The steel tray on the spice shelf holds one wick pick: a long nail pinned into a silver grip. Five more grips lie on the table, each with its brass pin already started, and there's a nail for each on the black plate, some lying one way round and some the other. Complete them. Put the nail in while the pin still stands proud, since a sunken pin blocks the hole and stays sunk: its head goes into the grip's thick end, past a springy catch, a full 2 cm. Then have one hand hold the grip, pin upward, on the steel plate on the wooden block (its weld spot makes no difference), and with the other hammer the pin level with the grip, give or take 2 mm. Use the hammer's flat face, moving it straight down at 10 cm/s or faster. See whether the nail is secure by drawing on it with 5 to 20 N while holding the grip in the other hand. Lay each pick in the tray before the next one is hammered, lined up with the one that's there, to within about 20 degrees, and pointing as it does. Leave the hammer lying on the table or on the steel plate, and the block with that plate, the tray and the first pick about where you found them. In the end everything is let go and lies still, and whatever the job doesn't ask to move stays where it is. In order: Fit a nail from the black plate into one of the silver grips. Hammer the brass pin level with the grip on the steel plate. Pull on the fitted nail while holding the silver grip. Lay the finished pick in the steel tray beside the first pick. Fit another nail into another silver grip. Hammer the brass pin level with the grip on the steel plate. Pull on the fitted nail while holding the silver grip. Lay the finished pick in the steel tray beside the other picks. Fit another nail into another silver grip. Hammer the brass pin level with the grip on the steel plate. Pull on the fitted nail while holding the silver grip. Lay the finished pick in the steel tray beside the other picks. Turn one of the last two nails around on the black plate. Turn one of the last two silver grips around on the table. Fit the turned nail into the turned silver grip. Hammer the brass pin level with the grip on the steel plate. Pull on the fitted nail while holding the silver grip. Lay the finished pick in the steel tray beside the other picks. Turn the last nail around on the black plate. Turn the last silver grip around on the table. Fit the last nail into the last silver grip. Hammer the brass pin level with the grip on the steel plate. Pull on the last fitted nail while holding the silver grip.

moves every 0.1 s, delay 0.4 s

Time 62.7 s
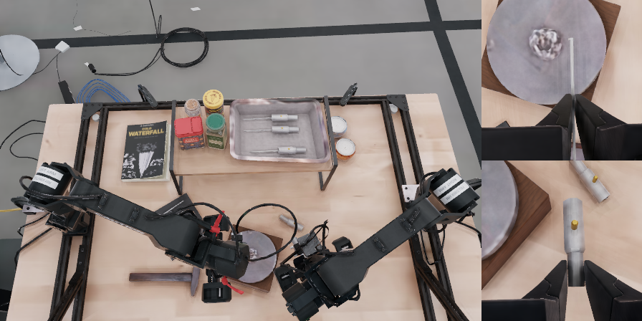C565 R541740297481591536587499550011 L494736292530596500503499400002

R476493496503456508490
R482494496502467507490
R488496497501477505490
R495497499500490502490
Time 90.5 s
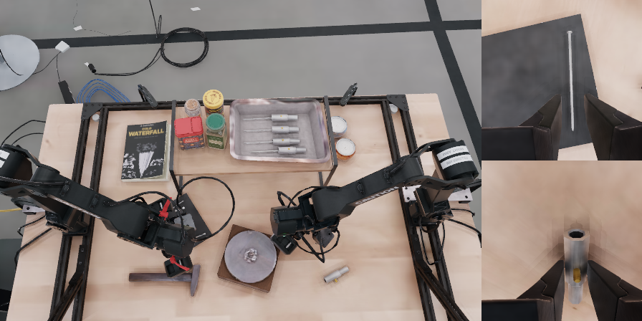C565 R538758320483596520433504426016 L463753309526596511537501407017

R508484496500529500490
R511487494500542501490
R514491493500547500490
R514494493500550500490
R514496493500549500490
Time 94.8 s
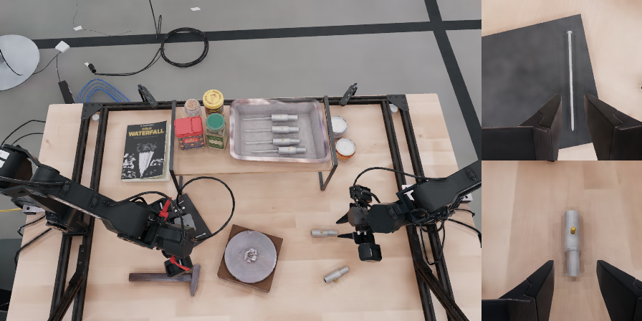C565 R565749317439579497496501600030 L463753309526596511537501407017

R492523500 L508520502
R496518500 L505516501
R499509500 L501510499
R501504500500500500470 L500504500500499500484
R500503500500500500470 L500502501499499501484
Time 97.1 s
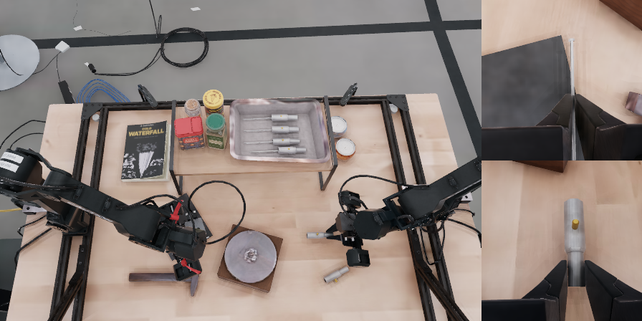C565 R556749313440580497495501600012 L471752306527596510532501405002

R449480474 L532482482500509499500
R461485480 L524491492500505500500
R473490487 L517496497
R487495494 L508500499
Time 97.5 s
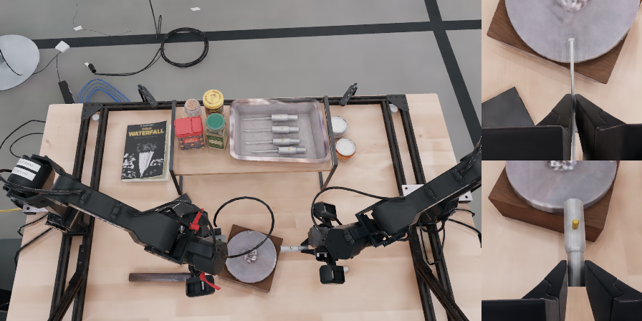C565 R537739301440580497495500600012 L485739295529596503509500400002

R495497498 L503500499
hold
R499498500
hold
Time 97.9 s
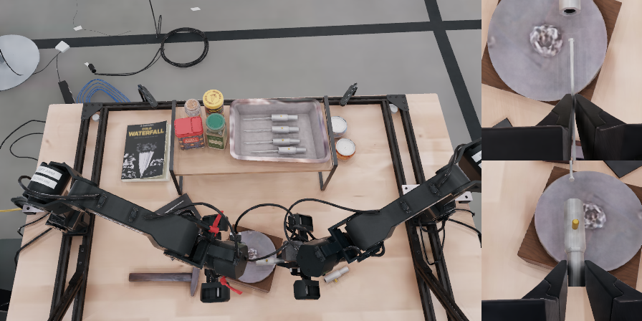C565 R524735293440580497495500600012 L494736292529596500503500400002

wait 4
L502500500500499501500
L506500500
L508500500
L508501501
L509500500
L509500499
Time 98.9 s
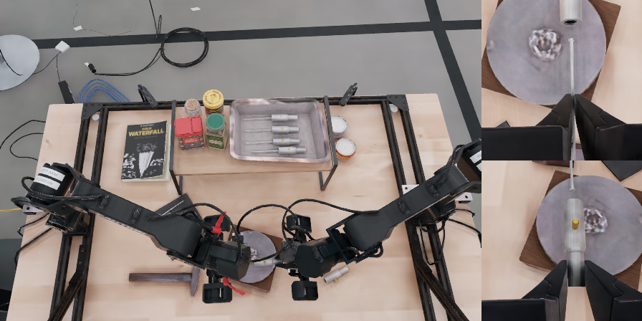C565 R523734293440580497496500600012 L495736292529596501503500400002

L509500500
L509500500
L509500500
L509500500
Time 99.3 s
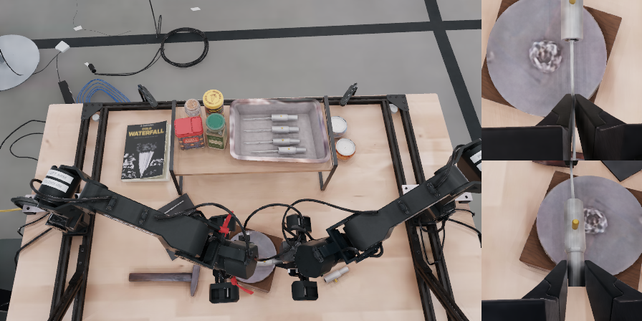C565 R523734293440580497496500600012 L498736292528596501504499400002

L509500500
L505500500
hold
R499498500
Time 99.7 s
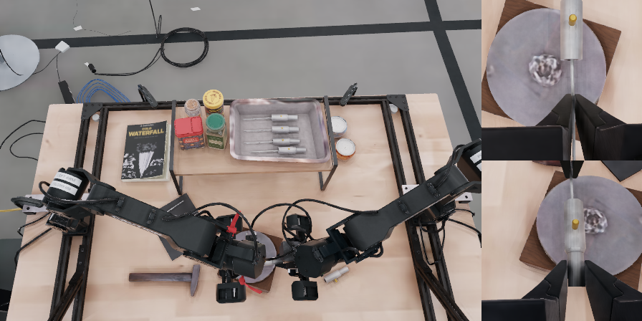C565 R523734293440580497496500600012 L502737292528596500504499400002

hold
hold
hold
hold
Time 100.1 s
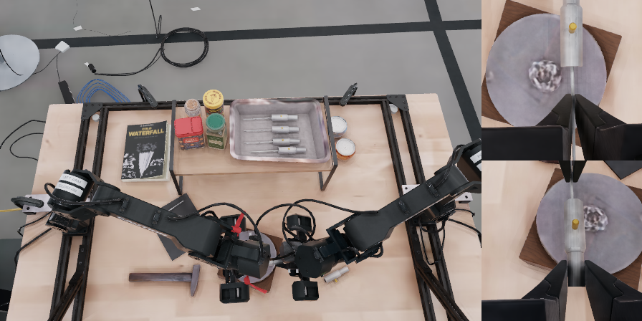C565 R523735293440580497495500600012 L503737292527596500504499400002

L500500500500500500514
L500500500500500500507
L499499500500500500513
L497500501500500501508
L492493500500500499516
L486487500500500498511
R499501500 L470493498500501495512
L458501497500501491507
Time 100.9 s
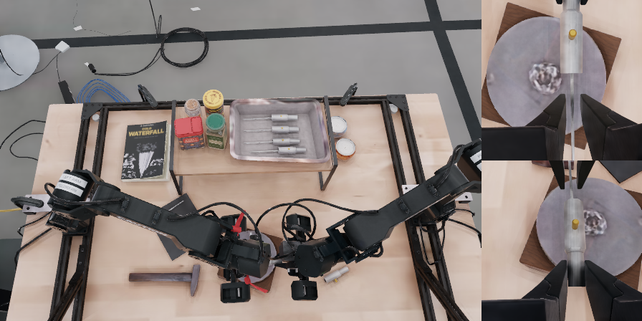C565 R523734293440580497496501600012 L504737292528596500504499400013

R493504502 L448515495500501488507
R487507503 L445521495500501486500
R480512506 L444527496500501486506
R476514507 L446529496500501486500
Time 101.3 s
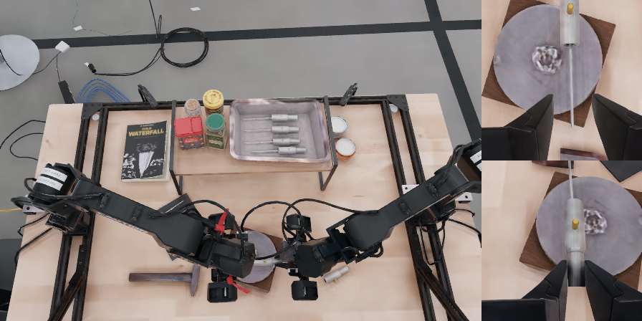C565 R523734293440580497496500600012 L495733292533594501503500400030

R477515507 L449531496499501486505
R481513506501501500490 L451531496499501487500
R489510503 L464524498500501490500
R495508501 L476516498500501493500
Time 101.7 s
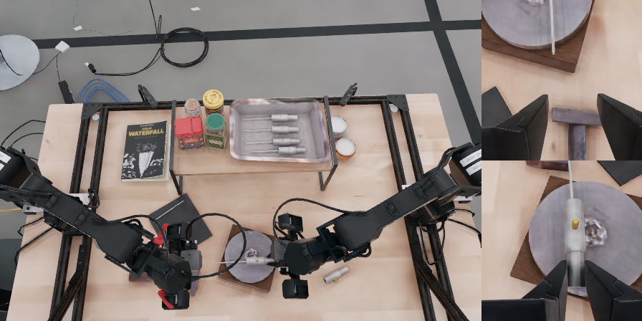C565 R517738295440580497496501600012 L474741289551586501501501400037

R499506500 L489508500500500497500
R500505500 L496503500
R500503500
hold
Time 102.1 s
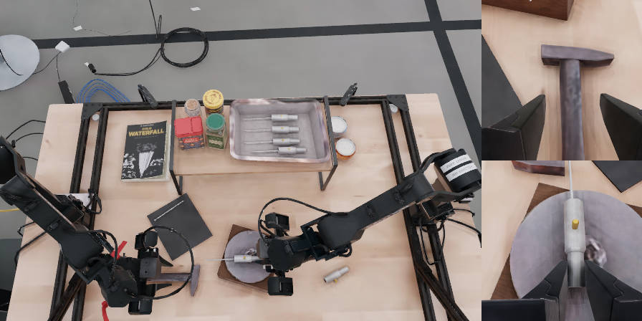C565 R511743296440580498497500600012 L458752287565576500499501400041

hold
hold
L502505500
L506510500
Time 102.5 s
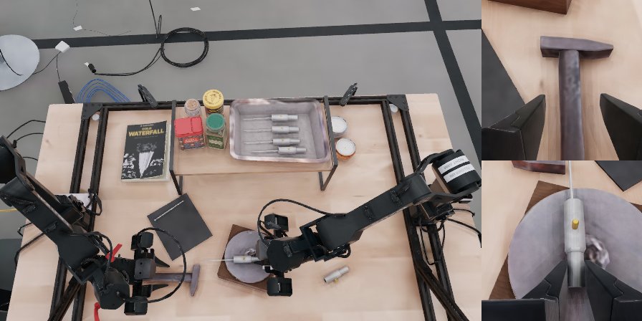C565 R511744296440580498497500600012 L456753287566575500500501400041

L507516501
L507520500500499500500
L504517500
L501510500
L499505501500500500460
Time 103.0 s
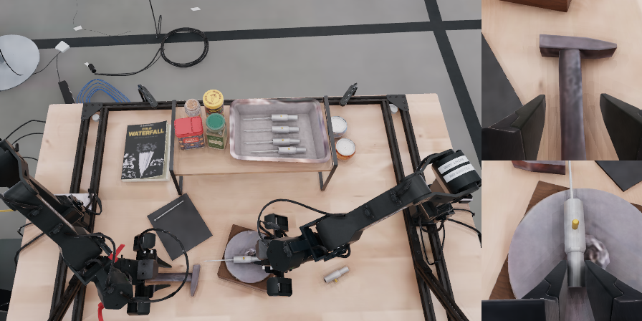C565 R511744296440580498497500600012 L457755287566575501500501400041

L500502501500500500460
L500501501500500500473
L500501500500500501480
L500501500500500501480
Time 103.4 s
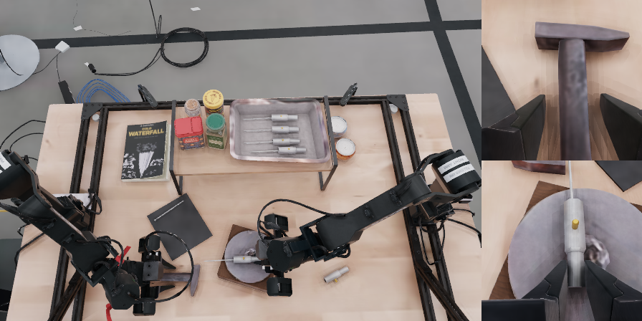C565 R511744296440580498497500600012 L459761287566575501500501400034

L500500500500500500480
hold
hold
L499494501
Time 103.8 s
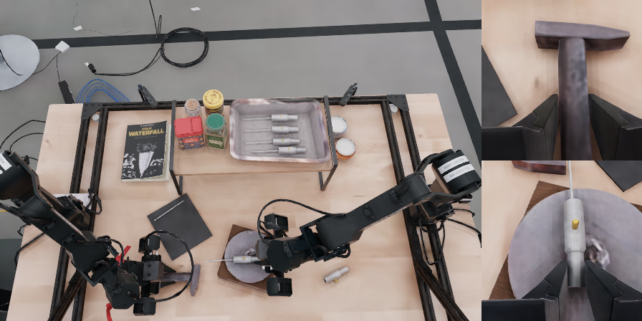C565 R511744296440580498497500600012 L459761287566575501501501400022

L499487501499500500490
L500474504491496495490
L500465508483492491490
L505463512472490488490
L511463513464489487490
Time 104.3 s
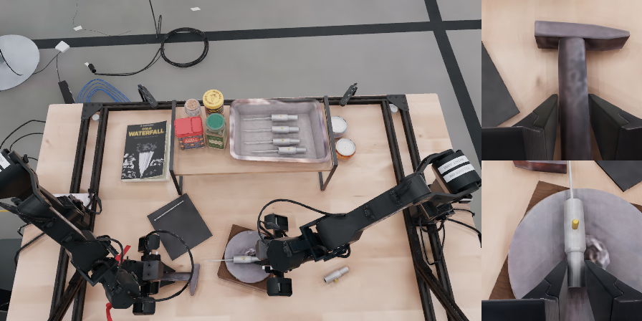C565 R511744296440580498497500600012 L458760288566575501500501400022

L522464508458491488490
L530466503457493490490
L539467499455496493490
L543469495454499495490
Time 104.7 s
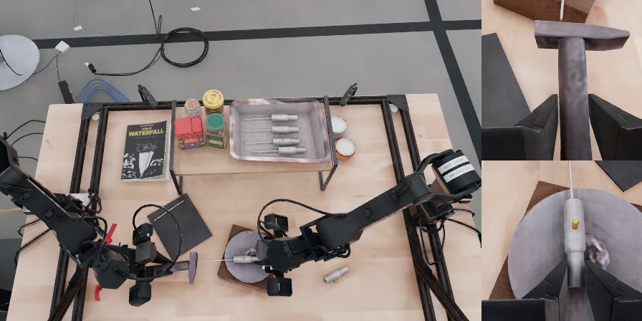C565 R511744296440580498497500600012 L459748291575565491510474404022

L545470493453502498490
L544471491454504501490
L534479493465505502490
L523485494476504502490
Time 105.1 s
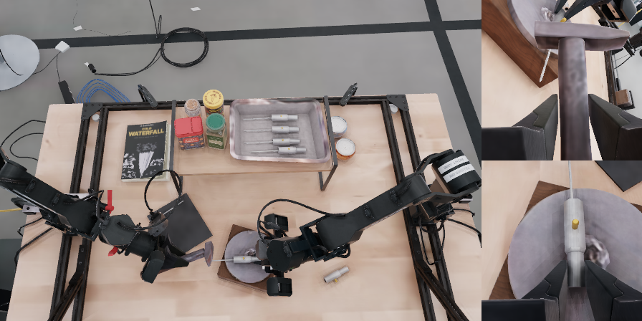C565 R511744296440580498497500600012 L472737292585541467513423438022

L511492497489502500490
L504496499496501500490
L500498499
hold
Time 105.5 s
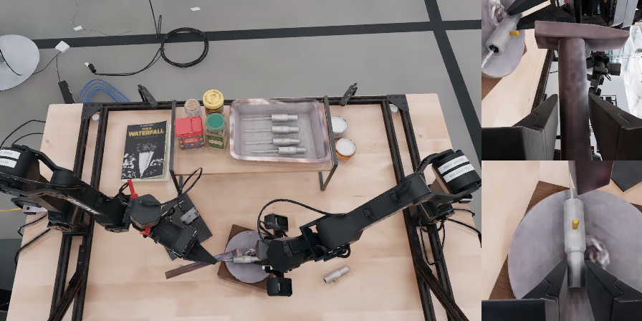C565 R511744296440580498497500600012 L488728288584516449513401489022

L501497500
L501497500
L501498500
hold
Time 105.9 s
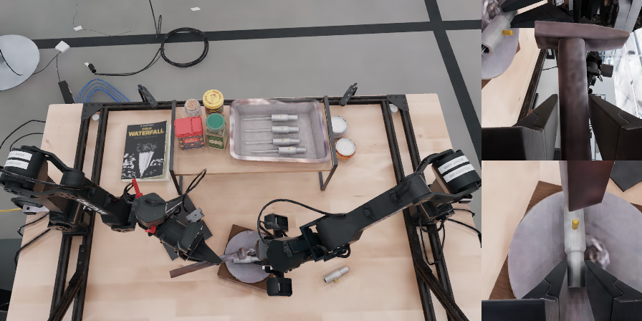C565 R511744296440580498497500600012 L490727288584514447514401495022

hold
hold
hold
L501494499
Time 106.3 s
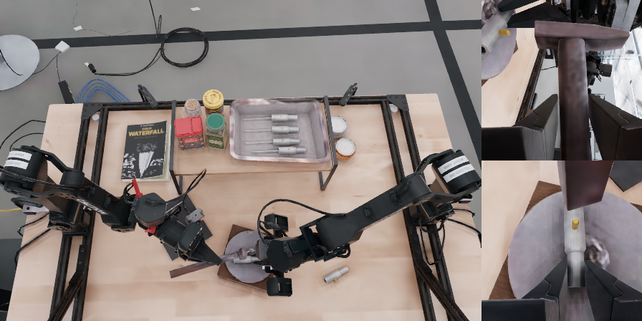C565 R511744296440580498497500600012 L490727288584513447513401495022

L502489498
L502489499
L500492500
L500526500
L500561501
L498546501
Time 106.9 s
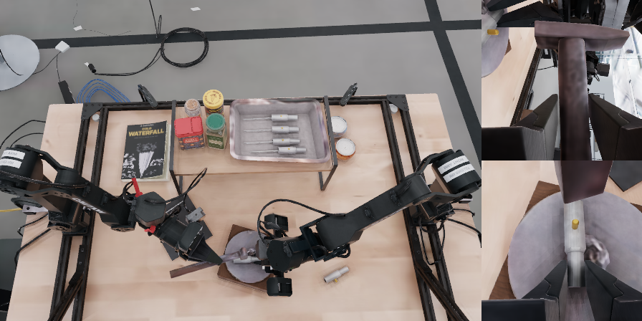C565 R511744296440580498497500600012 L491724288584513447513401495022

L499514500
L499483500
L499460500
L499470500
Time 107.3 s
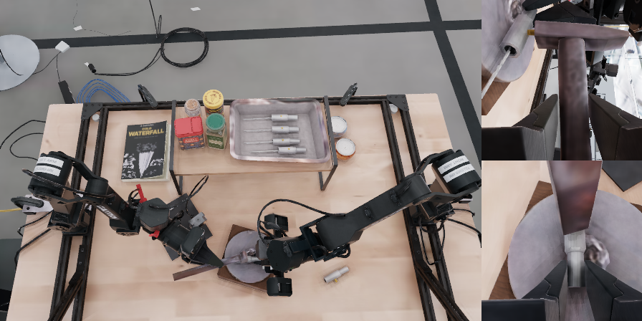C565 R511744296440580498497500600012 L491735288584512447511401496022

L500490500
hold
hold
hold
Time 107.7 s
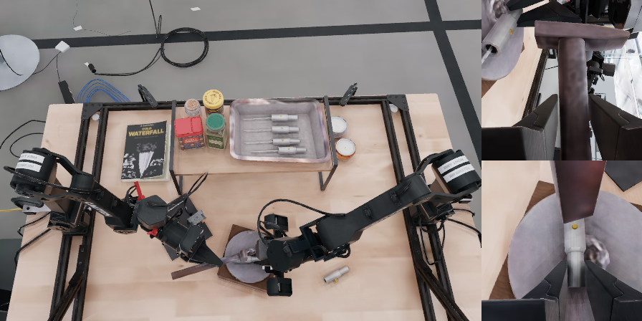C565 R511744296440580498497500600012 L491728288584514447513401495022

L492505502507498499490
L485508503515497498490
L471516506530496498490
L460522508540496498490
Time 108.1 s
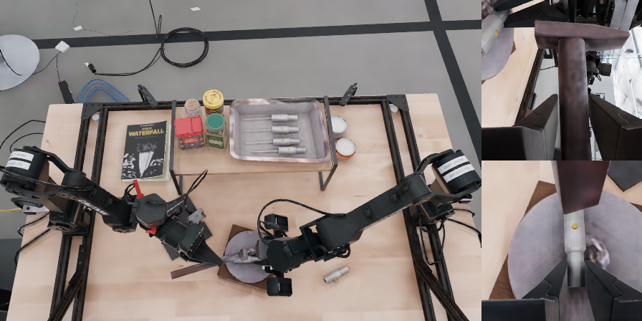C565 R511744296440580498497500600012 L491726288584513447512401495022

L454527508546498500490
L455527507547500501490
L459530504546503504490
L463533501545505507490
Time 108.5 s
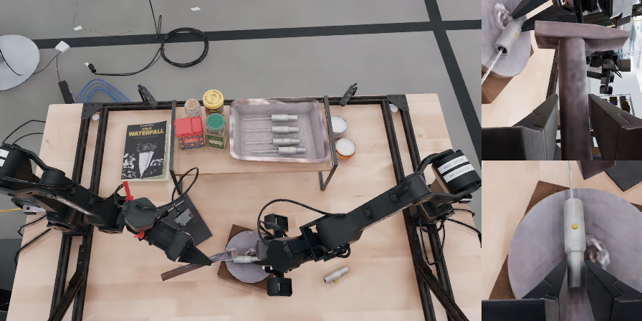C565 R511744296440580498497500600012 L482730289586526455511406468022

R500497500 L473534494542508510490
R500494500 L482535489540511512490
R500486500 L492533487531511511490
R500480500 L497531487524510510490
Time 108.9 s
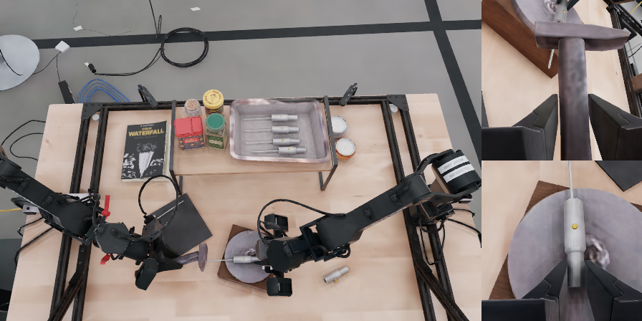C565 R511744296440580498497500600012 L464742292582553478512446417022

R499481500 L501524493513505506490
R499487501 L500518497505502503490
R499492500 L500511500
R499496500 L500507500
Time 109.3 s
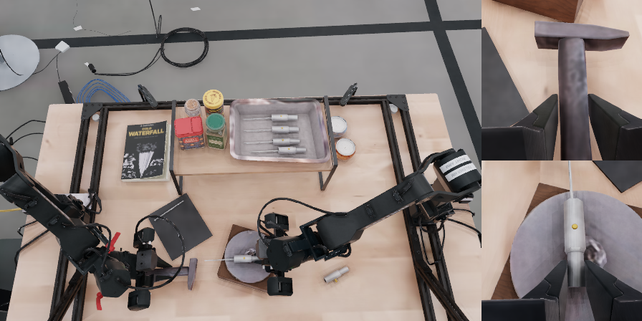C565 R511741296440580498497500600012 L458754288569572497503493400022

L499504501501501500516
R499498500 L499503501501500500516
L499502501500500500513
R499498500
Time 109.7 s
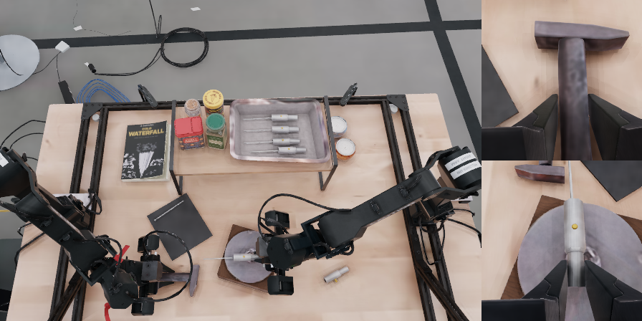C565 R511737296440580498497500600012 L458760287566575500500501400022

hold
hold
hold
hold
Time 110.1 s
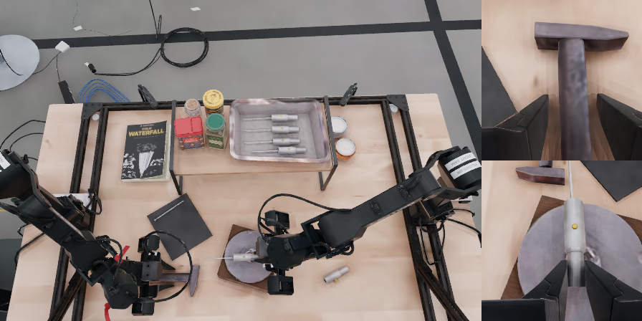C565 R511737296440580498497500600012 L458761287567575500499501400036

hold
L500495500
L501490500
L508479502
L514471504
L524467508500499500495
L531467510500499500495
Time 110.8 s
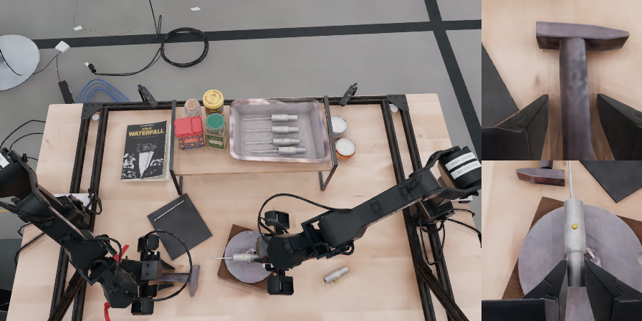C565 R511737296440580498497500600012 L458760287566575500499501400036

L536467511500499500493
L537467511500499500495
L536475510500499500494
L534482510
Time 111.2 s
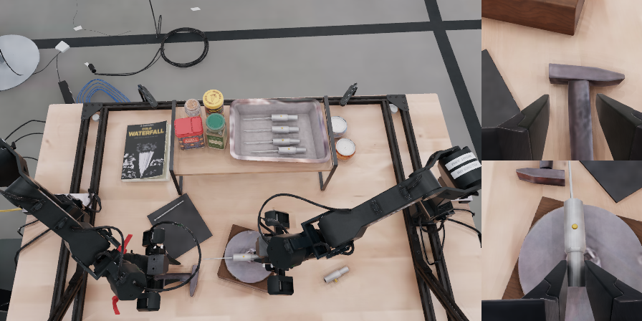C565 R511737296440580498497500600012 L465749290566575501500501400033

L528495506
L522505503
L514510501
L509507500
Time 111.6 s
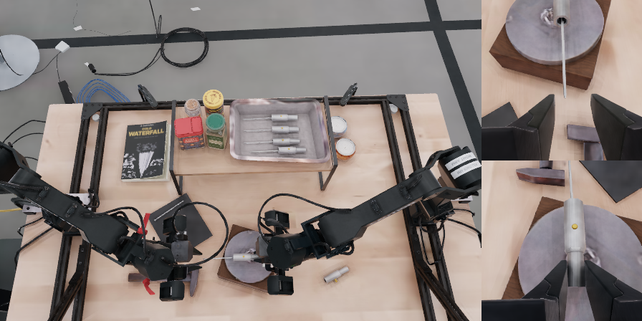C565 R511737296440580498497500600012 L479738294565576501502500400026

L504504500
hold
hold
hold
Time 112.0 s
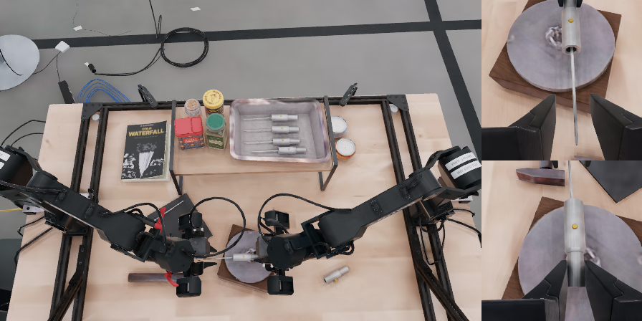C565 R511737296440580498497500600012 L487740296565576501502500400025

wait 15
L500499500500499500476
L501500500500499500476
L502499500500500500488
hold
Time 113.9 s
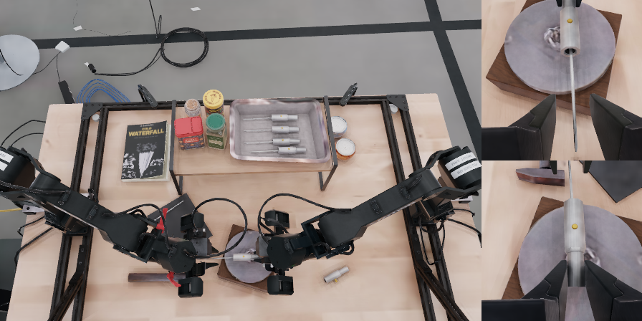C565 R511737296440580498497500600012 L487741296565576501502500400025

L496500499
L491501500
L490501501
L490500500
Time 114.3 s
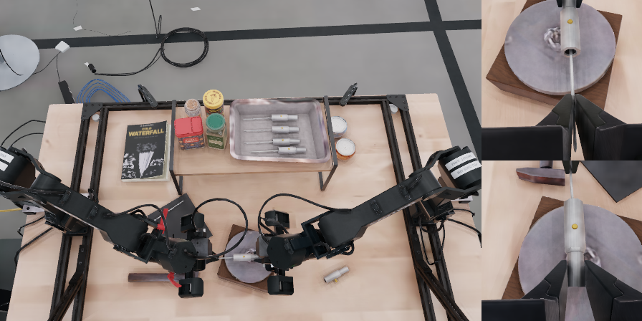C565 R511737296440580498497500600012 L488741296565576501502500400002

R502501500 L493501500
L496503500
R503503499 L497504500
R503503499 L497504500
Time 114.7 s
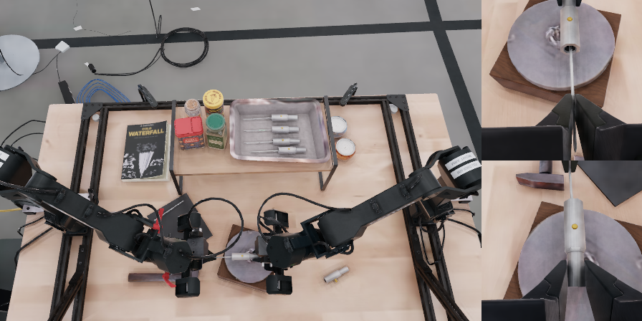C565 R510736297439579498497500600012 L486740296567575502502500400002

R503503499 L497503500
R503503500 L497503500
R503503500 L497504500
R503503500 L497504500
R503503500 L497504500
R503503499 L498503500
R503503500 L497503500
R503503500 L500503500
R503503500 L503504500
R503503500 L508503499
R502501500 L511502499
R501501499 L508502500500500501514
L505500501500500500506
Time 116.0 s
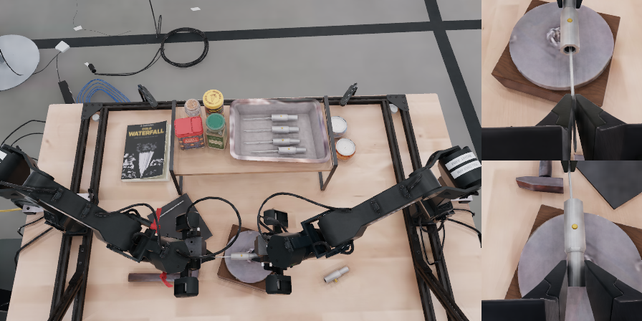C565 R510736297438579498498500600012 L486739296567574502503500400002

R500499500 L501499500500500500509
L499499500500500500505
R509496503 L492495500501500500509
R518493504 L487491501501500500505
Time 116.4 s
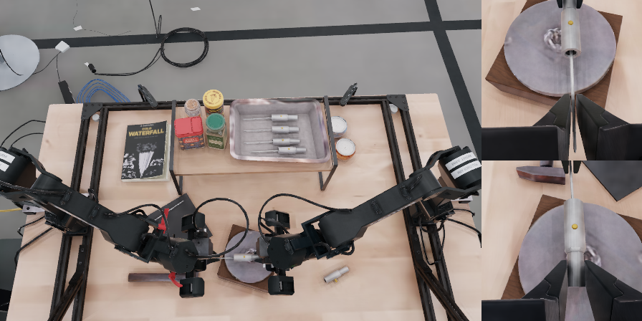C565 R511737296440580498497500600012 L488741296565576501502500400007

R523484518 L480491505508506502500
R524476531 L477493510515512504500
R522470543500500499490 L478501516525521508500
R520468546 L481508520531527511500
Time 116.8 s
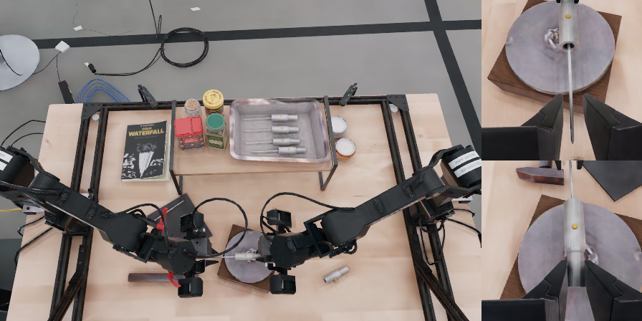C565 R513735297440580498497500600012 L486739296565576502502501400016

R519466549500500498490 L482511522533531513500
R519466551 L482512522531532514500
R520467553499500498490 L482513522529534516500
R521469555 L482513522527535516500
